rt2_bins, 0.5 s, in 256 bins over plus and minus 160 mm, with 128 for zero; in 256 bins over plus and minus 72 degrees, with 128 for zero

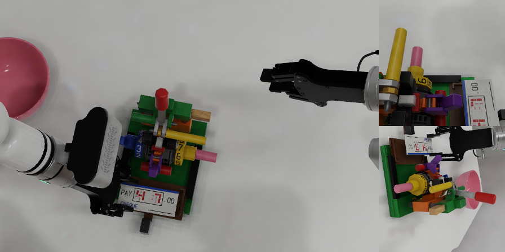R 408 -134 233, 35 77 -53, 22 48 85, 25. L 303 88 69, -12 -48 -87, -97 25 0, 39. Camera 102 9 1035, 30 -3 -95, -9 -100 0

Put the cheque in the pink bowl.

0 128 128 128 128 128 128 155 90 151 172 139 133 156 254
